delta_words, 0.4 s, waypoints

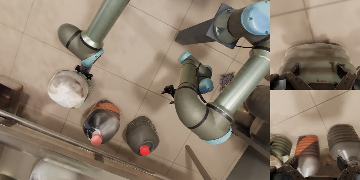R 261 1073 -306, -54 72 -43, 63 0 -78, 88. L -375 1418 -198, -35 81 -47, 80 -1 -60, 87. Camera 1531, 4 97 -22, 100 -5 0

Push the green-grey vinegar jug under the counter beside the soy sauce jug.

R right 0 open 1 L left 13 up 14 near 16 tipnear 1 tipleft 1 close 1
